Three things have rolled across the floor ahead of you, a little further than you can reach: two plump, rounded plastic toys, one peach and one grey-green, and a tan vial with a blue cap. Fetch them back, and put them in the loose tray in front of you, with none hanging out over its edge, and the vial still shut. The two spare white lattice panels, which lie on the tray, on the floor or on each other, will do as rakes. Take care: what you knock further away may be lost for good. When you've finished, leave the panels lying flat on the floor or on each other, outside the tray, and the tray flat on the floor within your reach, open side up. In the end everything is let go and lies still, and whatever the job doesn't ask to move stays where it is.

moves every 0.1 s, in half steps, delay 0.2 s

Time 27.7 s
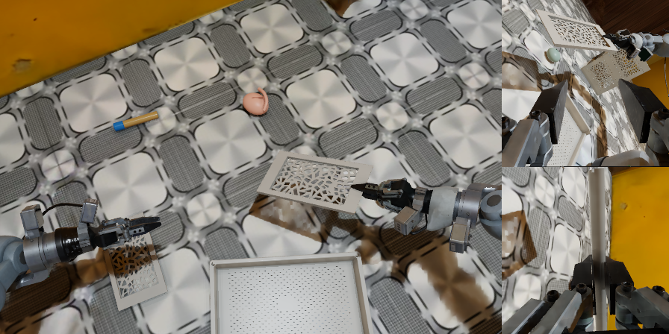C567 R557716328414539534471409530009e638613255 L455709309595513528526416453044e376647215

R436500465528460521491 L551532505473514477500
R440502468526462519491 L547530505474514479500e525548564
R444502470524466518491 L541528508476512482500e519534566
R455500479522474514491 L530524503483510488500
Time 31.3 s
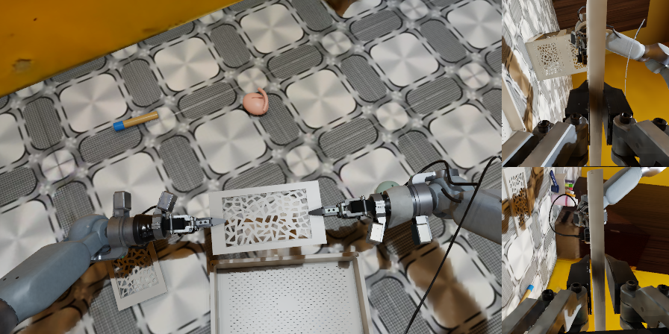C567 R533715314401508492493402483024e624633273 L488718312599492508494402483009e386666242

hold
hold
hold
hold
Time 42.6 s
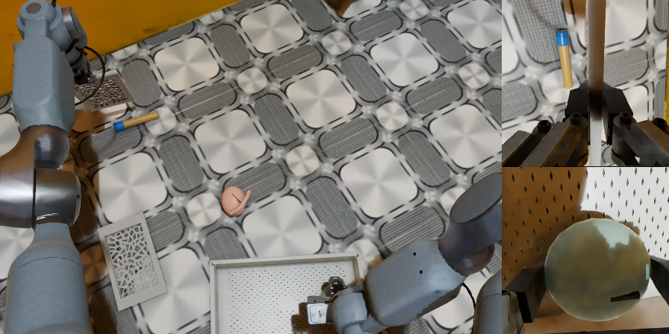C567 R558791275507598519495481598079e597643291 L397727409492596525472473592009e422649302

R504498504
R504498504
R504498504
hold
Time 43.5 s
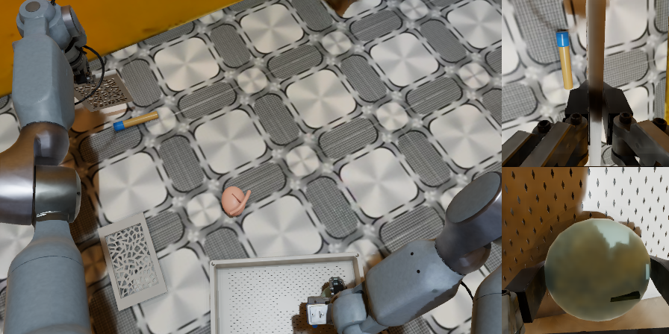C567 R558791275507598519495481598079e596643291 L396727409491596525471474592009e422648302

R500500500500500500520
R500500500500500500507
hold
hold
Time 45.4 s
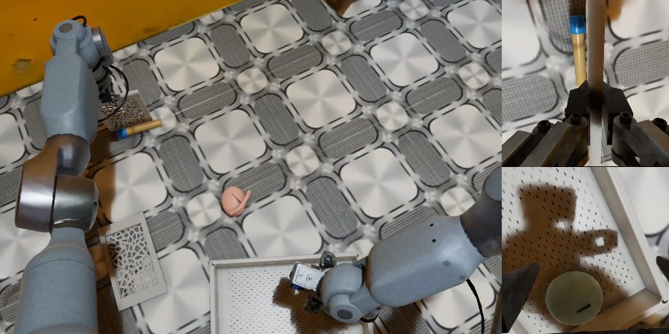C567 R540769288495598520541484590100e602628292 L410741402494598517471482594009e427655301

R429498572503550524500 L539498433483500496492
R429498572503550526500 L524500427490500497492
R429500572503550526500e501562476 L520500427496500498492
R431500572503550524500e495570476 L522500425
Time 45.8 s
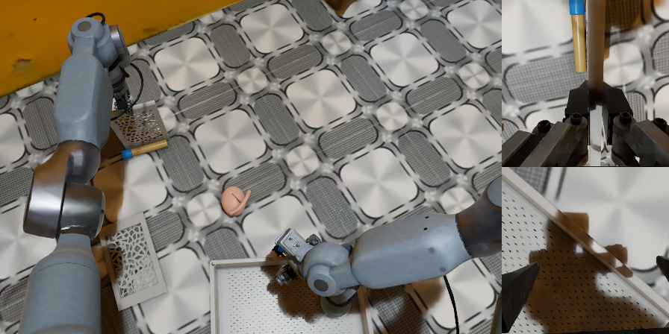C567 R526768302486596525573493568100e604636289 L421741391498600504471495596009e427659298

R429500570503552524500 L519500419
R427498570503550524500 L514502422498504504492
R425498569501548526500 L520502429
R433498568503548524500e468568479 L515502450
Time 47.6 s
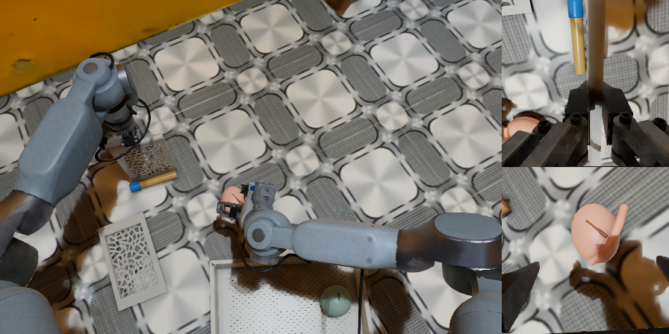C567 R494767336478587545596528493100e590666280 L428741367498600504471496595009e401662277

R485570532498508504500 L461478496537502510492
R492570533498506502500e455544477 L444492488540502514492
R491562529e455542477 L436506489541504512492
R489556527 L428518484540502512492
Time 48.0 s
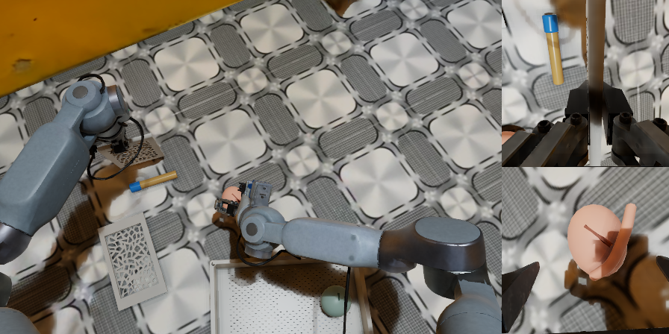C567 R491778341478587545595530489100e583670279 L420737368491596525471473592009e392662265

R489552527 L426520484538502512492e493538384
R494540523 L428528488535502510492e514550390
R498530516 L427536492533498508492
R497516506e485514488 L422544500531498509492
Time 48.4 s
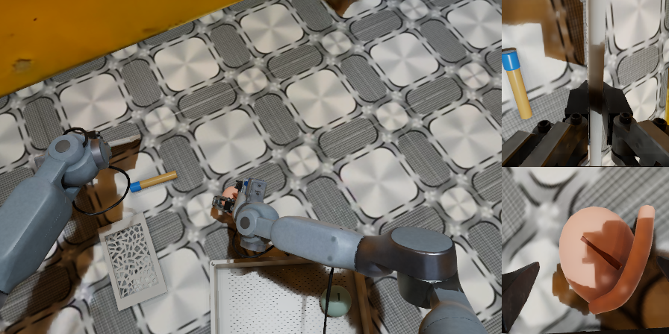C567 R489788346478587544595530488100e575676276 L405739367484583553477444580009e387666243

R498506502e495512487 L422550506531498509492
L416562509531498511492e542546457
L415568513531498511492e552550476
R498500500500500500460 L424580508525496507492
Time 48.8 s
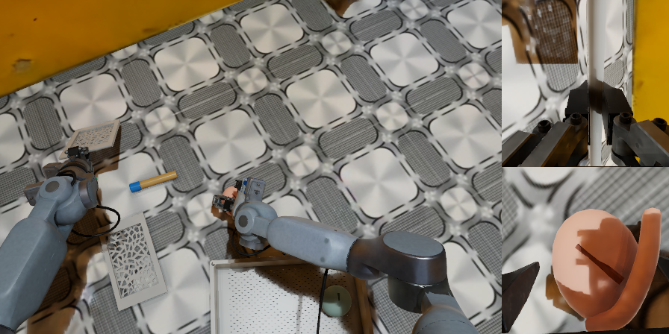C567 R488791347478587545595530488100e572678275 L390746370479565573482424563009e391673230

R498500498500500500460 L434584507521496506492
R498500498500500500460 L464580502513498505492
R498498498500500500460 L485580492506498503492
R498498498500500500460 L501560488502500500514
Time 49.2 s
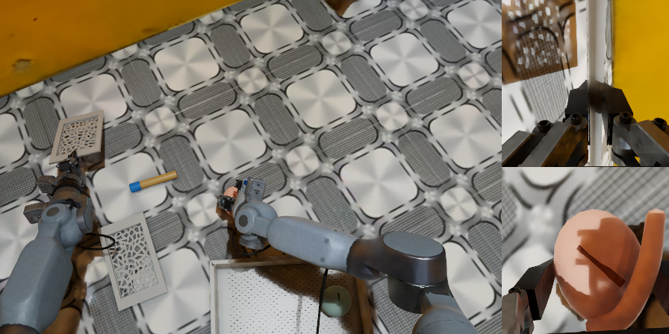C567 R489791348478587545595530488071e572678275 L377760373475549584486413547009e401682229

R498498500500500500460 L504548483500500500510
R500500500500500500460 L504552485500500500514e531520511
L510572481500500498508
R500500502 L506578479500498498509
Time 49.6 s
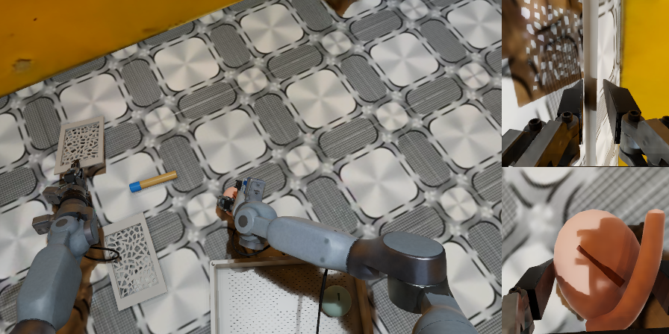C567 R488791347479587544595530488071e572678275 L377772371475547585487412545018e406686232

R500500502e501508490 L502574480498498500505
Re501510490 L504556485498500500505
L505540489
L502520496
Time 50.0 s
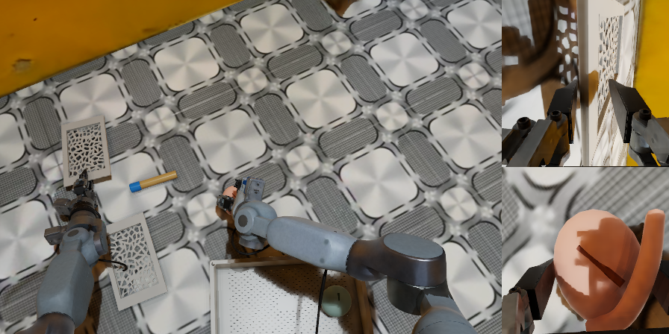C567 R488791348478587545595530488071e572679274 L378785367475547585487411545028e413690237

L504510500
L506502501
L506500501
L506500501
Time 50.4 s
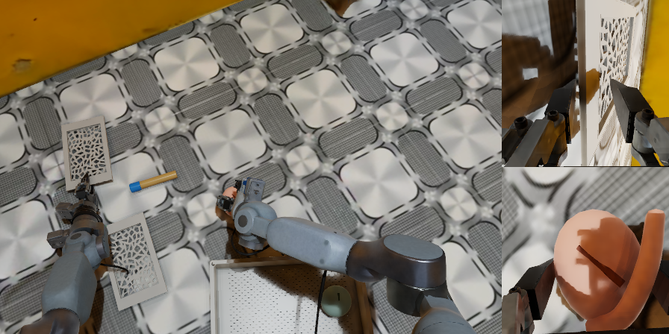C567 R488791347478587544595530488071e572679274 L377789366474547584487412545030e415690240

L506502501
L506502501
hold
hold
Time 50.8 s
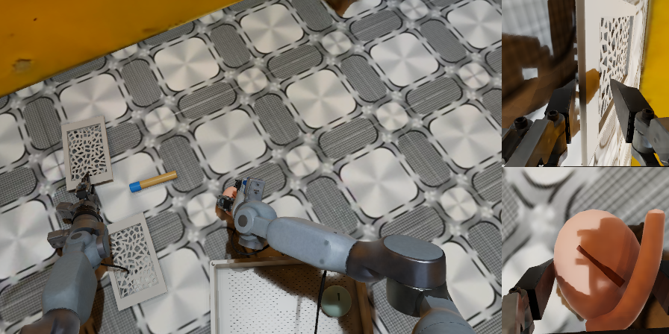C567 R488791347478587545595530488071e572679273 L378789366475547585487412545030e415690240

hold
R500484496 L504500485
R499468494 L509500469
R493436493 L514502442
R491412489 L518500430
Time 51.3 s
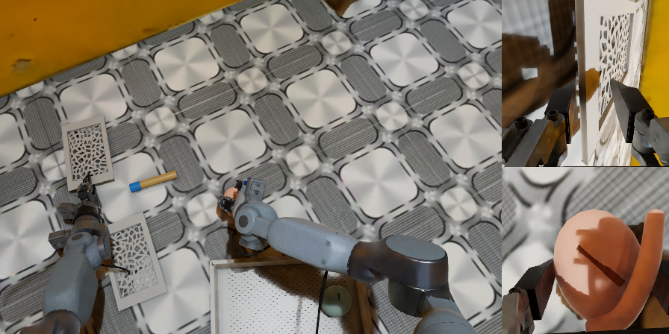C567 R489790347479587544595529487071e573679273 L379789365475547585487412545030e415691237

R498412466e559496486 L516486442
R510424443e567502471 L510472459
R524456405494498505490 L505440487500500500500
R534474388492498505490 L500420504496500498500
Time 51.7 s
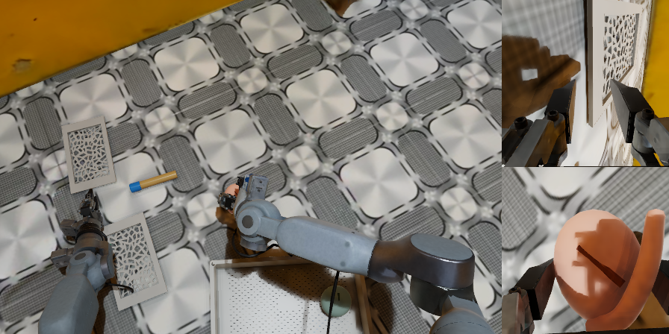C567 R491775342480587545595528487071e583677272 L383788353475547584487412545030e412690225

R543488379494498503490 L522422518487500495500
R543494377494498503490e570514422 L541438522479500492500e478484484
R543496375492498503490e565514414 L559458522473500489506e489492505
R543496375492500505490 L555468522471498489506
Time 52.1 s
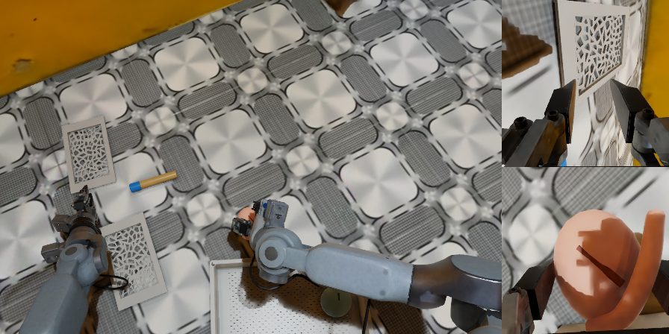C567 R501771322479588542595529486071e599677262 L385777353475555580484417553030e406685218

R545494380492500503490 L559474526469500489507
R545496376492498503490 L563480525468500487500
R545496378494498503490e557486417 L563482525466500488505
R547498376492498503490e555482412 L563484523466500488500
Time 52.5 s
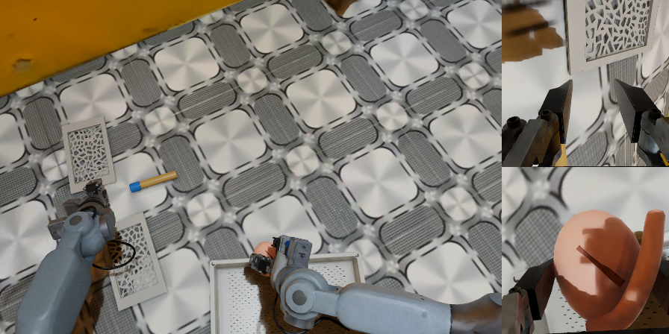C567 R512771298479590538594529485071e612676247 L396773355480575563477434571036e403684224

R538510389492500503490 L563482527466500488506
R533520412494500503490 L563488523462498488500
R517546438 L563488525460498488506e536500611
R512566462 L565486525460498488500e549498617
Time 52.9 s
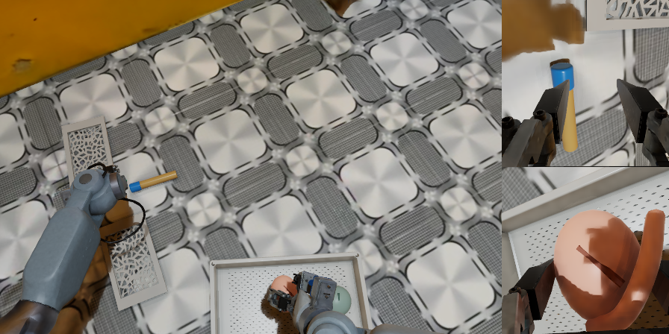C567 R522772277478591535594529484071e622673233 L410772358488591540472458586042e404683240

R504574483e481526474 L561490522466498488505
R501570492e475528475 L542492520473498491500
R498550496 L525498511479498494500
R500534500 L521500508485498496500
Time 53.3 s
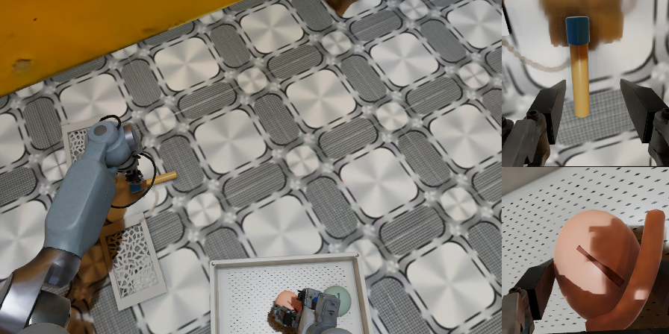C567 R524784270477591533594530484071e621674228 L423769361496599515469484594048e411682261

R496516500 L508502501492498499500
R496504502
R494498501
R494498501
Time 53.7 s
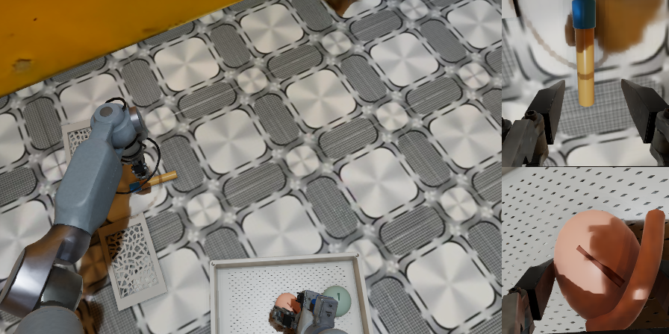C567 R525790270477592533594529484071e619677227 L426769363498600507468493594049e415680269

R494498501
R494498501
R496500500
hold
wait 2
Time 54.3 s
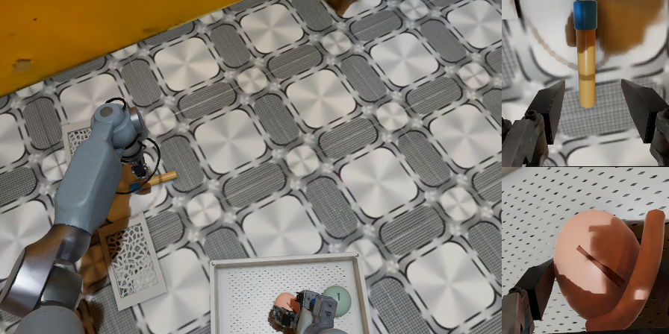C567 R524790270477592533594529484071e619677227 L426769363498600506467493594049e415680269

R500500500500500500531
R500500500500500500531
R500500500500500500527
R500500500500500500510
hold
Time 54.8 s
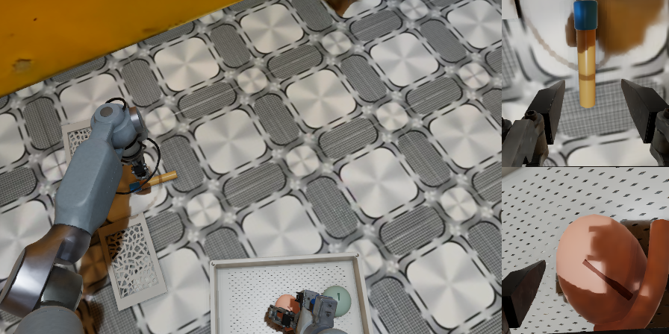C567 R524790270477591533594529484095e619677227 L426769363498600506467493594049e415680269

hold
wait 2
R503486494 L502516500
R507470489 L502534500
R516442478 L506566497500502498496
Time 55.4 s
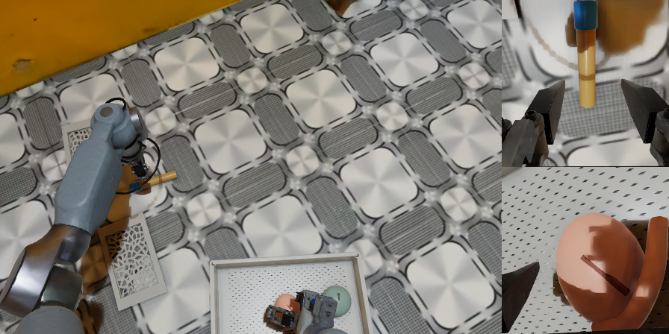C567 R524790270477591533594530484100e619677226 L426770363498600506467493594049e416680270

R521422470 L506586497
R534414478504502500500 L504586496
R543416489508506499500e543450455 L498574498
R568440517513514495500e539454450 L496552500
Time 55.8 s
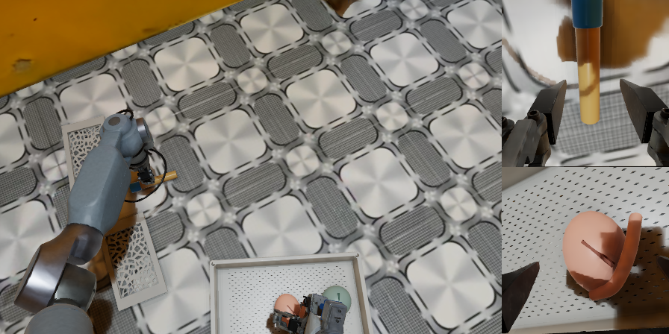C567 R528778267478591534594529484100e625671224 L428783363498600507468493595046e421682271

R587458541521520494500 L498538498
R603470559525524491500 L500518500
R607476561525524489500 L500506500
R606478567527524489500
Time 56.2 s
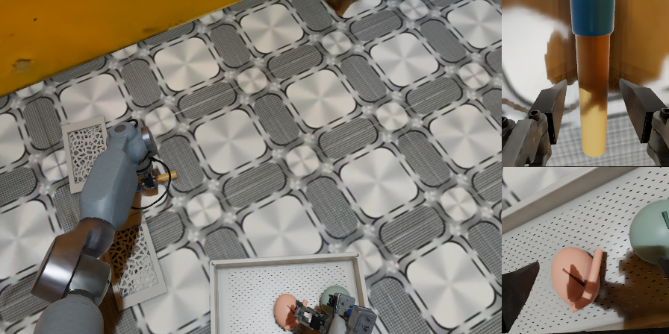C567 R543766273485587548593528477100e633662216 L427792363498600506468493594046e426682275

R610480567529524489500e510480467
R605480561525522489500e504488463 L502498502500500500460
R600484551521522490500 L502498502500500500460
R582484547519518492500 L502500500500500500466
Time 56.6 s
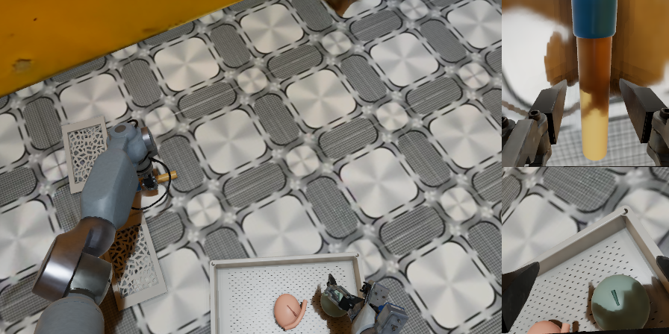C567 R564761287501575566590528467100e636657212 L427793363498600506468494594040e426682275

R566488537515514492500 L500500500500500500476
R547492525511510493500e495504476 L500500500500500500476
R534496516508506495500e493506471 L500500500500500500476
R517502504
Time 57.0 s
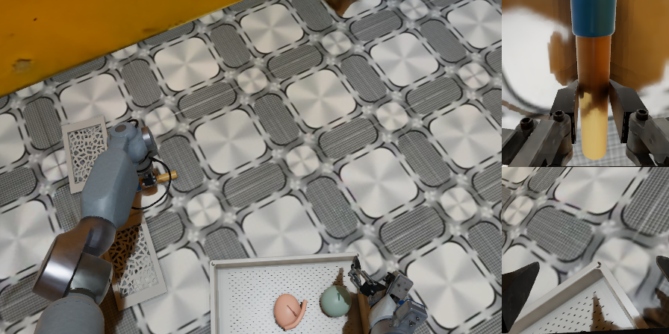C567 R578758296512566574587528460100e636656209 L427793363498600506468494594024e426682275

R508500501
hold
hold
L500484496
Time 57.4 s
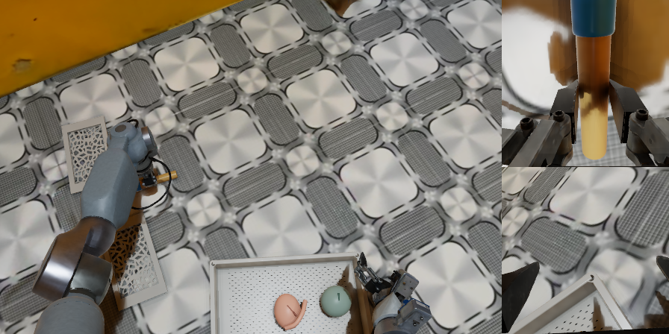C567 R581757297515564575587528459100e635657206 L427793363498600506468494594024e426682275

L499468494
L497438490
L500418486
L529424469504504500490
L555442448504508500490
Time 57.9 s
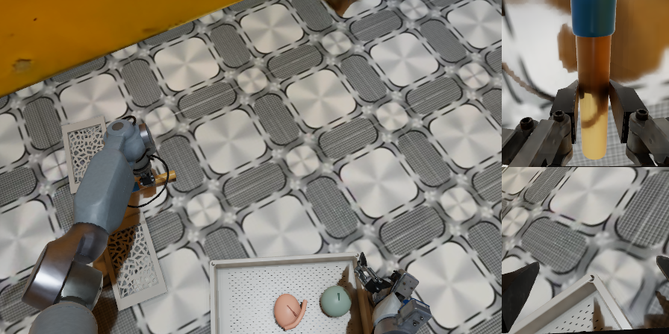C567 R581757297515564575587528459100e635657206 L427785360498600505467495594024e422683270

L580470423502510500490
L589484416502512502490
L599494409500512500490
L599496409500512500490e513528436
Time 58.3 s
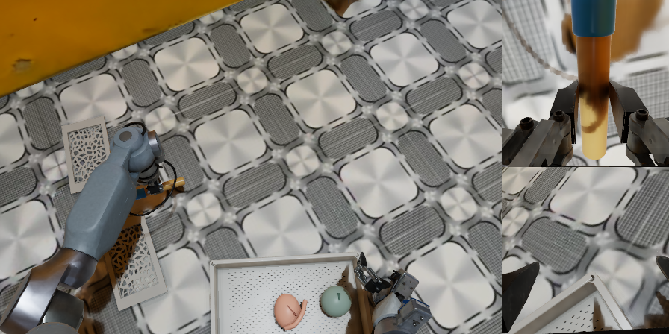C567 R581757297515564575587528459100e635657206 L439775349498600506471493595024e415685259

L599496409500512500490e523530437
L604498406500510496490
L599496409502510498490
L599496409500512500490
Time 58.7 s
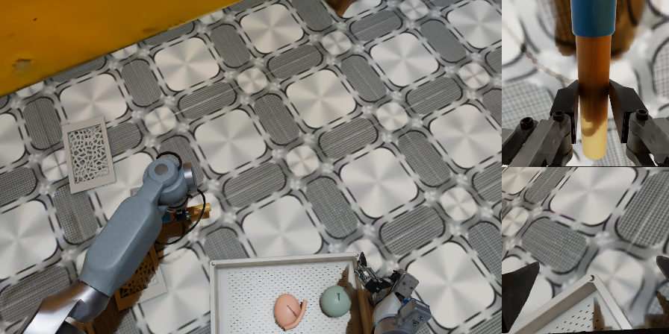C567 R581757297515564575587528459100e635657206 L458774330498600506478494597024e418690247

L602496406500512498490e550528438
L601496409500512498490e566532426
L604498400498510496490
L598498407500510498490
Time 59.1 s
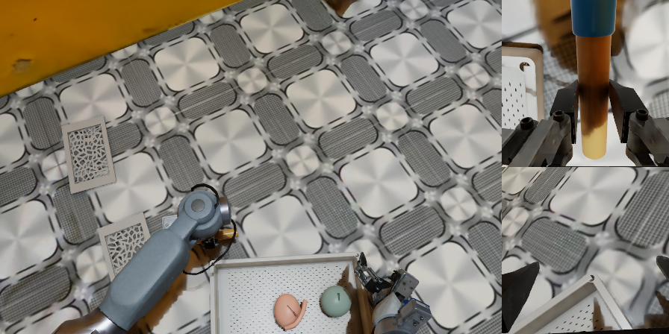C567 R581757297515564575587528459100e635657206 L477774313498600507485493599024e424695236

L593504411500508498490e574516424
L587510414498508498490e578512421
L561536435498506498490
L540558457
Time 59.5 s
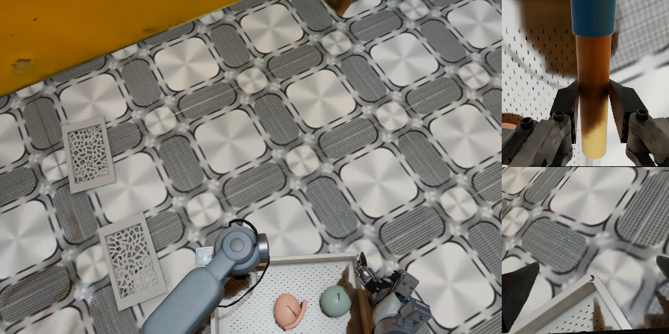C567 R581757297515564575587528459100e635657206 L496774295499600507492492599024e437699222

L510572477e541500467
L502572486e540500476
L493556493
L491540495
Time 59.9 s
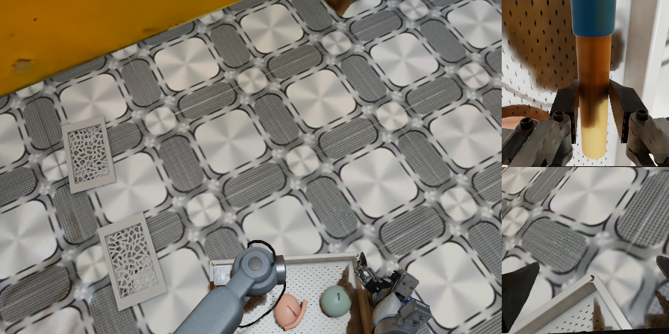C567 R581757297515564575587528459100e635657206 L504785289501600508494492600024e446699214

L496518496
L498506498
hold
hold
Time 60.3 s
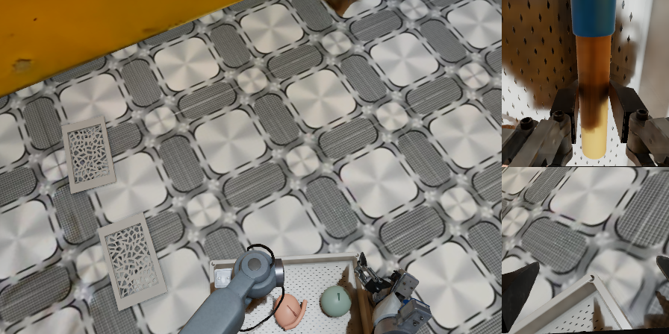C567 R581757297515564575587528459100e635657206 L503791288500600507494493600024e449699213

L500500500500502500519
L500500500500502500519
L500500500500500502516
L500500500500500502505
hold
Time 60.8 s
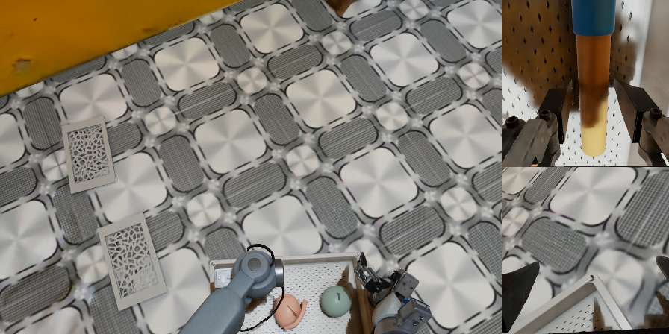C567 R581757297515564575587528459100e635657206 L503791288500600507494493600039e449699213

hold
hold
L498486498
L498472498
L500440498
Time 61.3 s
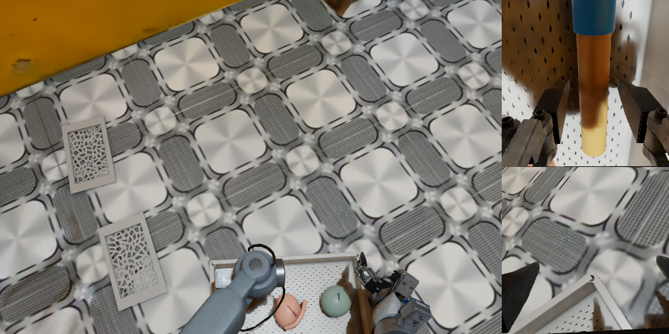C567 R581757297515564575587528459100e635657206 L503791288500600506494493600041e449699213

L500418496
L490408505504500498505
L477410513506500497505e508492463
L443432528510500499514e499490454
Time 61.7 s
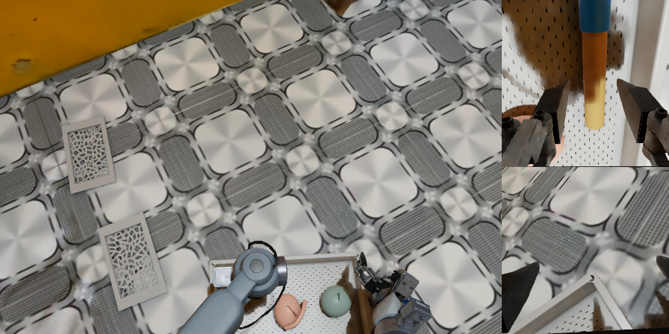C567 R581757297515564575587528459100e635657206 L503779286499600506494494600042e446699212

L425454532511496495512e463488470
L393468548516498498521
L389472550516500498515
L383474553516498500522
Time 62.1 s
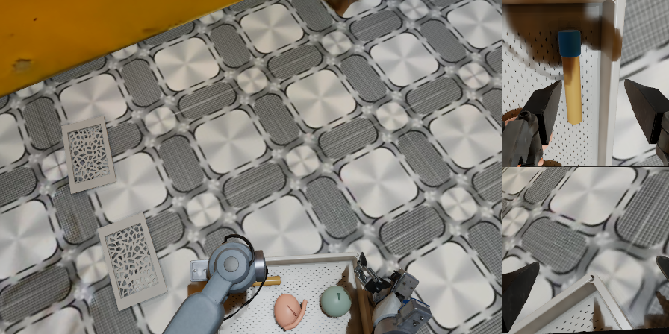C567 R581757297515564575587528459100e635657206 L491767292501599513494487599057e442697207

L383474553516498500515
L393476548514498500520
L400476543514498500513
L421482535512500501515
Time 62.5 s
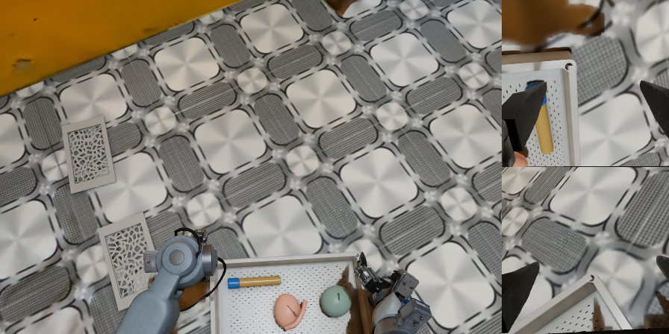C567 R581757297515564575587528459100e635657206 L469762303503597524494477597081e429693204

L431486528508500501509e453478495
L454490517506500499508e460482500
L463492514
L486498502
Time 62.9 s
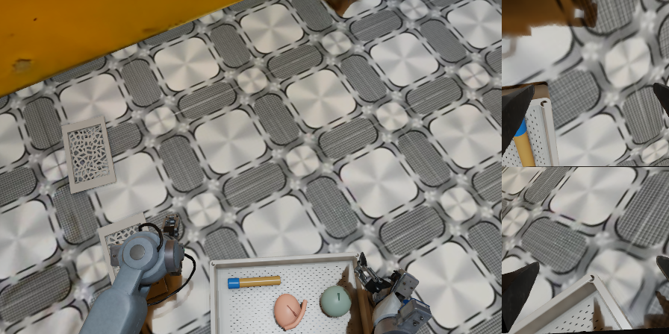C567 R581757297515564575587528459100e635657206 L455759310503595531494470595098e421689202

L492498503
hold
hold
hold
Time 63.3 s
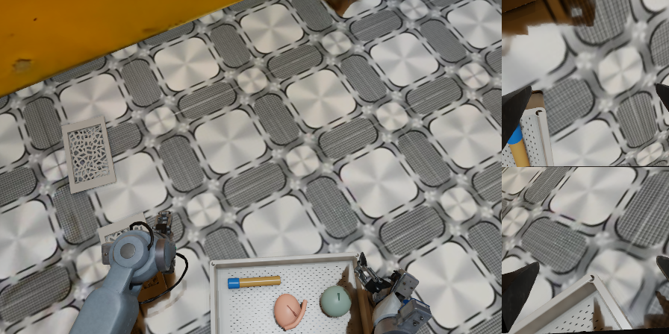C567 R581757297515564575587528459100e635657206 L452758311503595532493469595100e418688202

hold
hold
hold
hold
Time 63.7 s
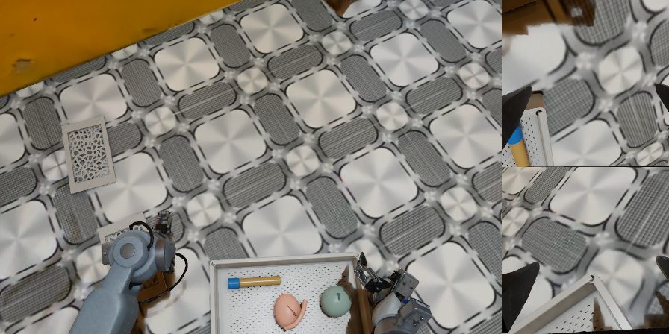C567 R581757297515564575587528459100e635657206 L452758311503595532494469595100e418688202

hold
hold
hold
hold
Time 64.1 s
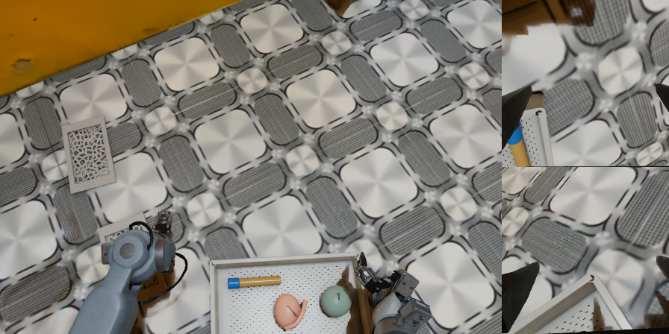C567 R581757297515564575587528459100e635657206 L452758311503595532494469595100e418688202

hold
hold
hold
hold
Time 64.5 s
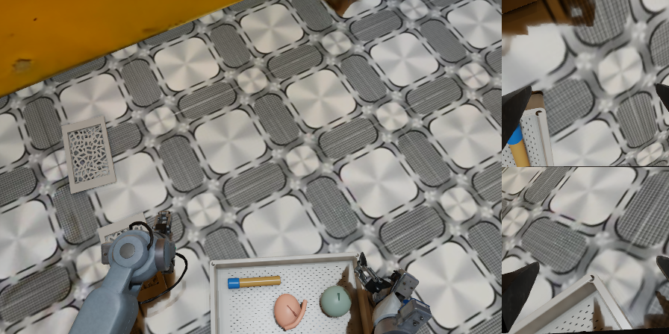C567 R581757297515564575587528459100e635657206 L452758311503595532494469595100e418688202

done
